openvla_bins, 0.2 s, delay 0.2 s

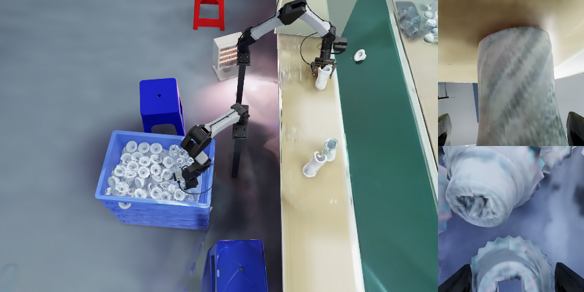R -198 216 1751, -52 55 65, -30 -83 47, 62. L 567 -388 1687, -14 99 7, 97 15 -19, 87. Camera 1389, 0 -46 -89

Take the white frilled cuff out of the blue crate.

128 128 128 128 128 128 149 128 127 128 128 127 128 228
